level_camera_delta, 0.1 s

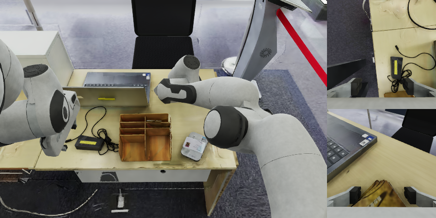R 33 793 815, -28 87 40, 81 -1 59, 77. L -314 637 418, -1 100 -1, 10 1 99, 73. Camera 807, 0 76 65, 100 -1 0

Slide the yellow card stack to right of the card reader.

R516497480494501498501 L500500500500500500501
